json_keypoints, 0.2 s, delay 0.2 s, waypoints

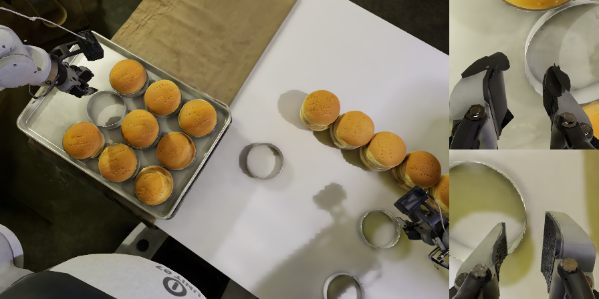R 499 -407 36, 14 36 -92, 94 -34 0, 26. L 335 485 108, 28 -12 -95, -38 -92 0, 25. Camera 238 -7 904, 18 11 -98, 54 -84 0
{"right": {"points": [482.2, -450.9, 147.0, 476.9, -399.5, 36.3, 520.3, -415.3, 36.5]}, "left": {"points": [301.3, 498.9, 222.1, 326.2, 464.1, 107.8, 343.5, 505.6, 107.8]}}

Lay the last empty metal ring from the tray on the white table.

{"right": {"points": [481.9, -451.7, 147.5, 477.1, -399.6, 37.1, 520.4, -415.7, 37.3]}, "left": {"points": [302.4, 500.8, 200.0, 326.8, 465.6, 85.5, 344.7, 507.6, 85.6]}}
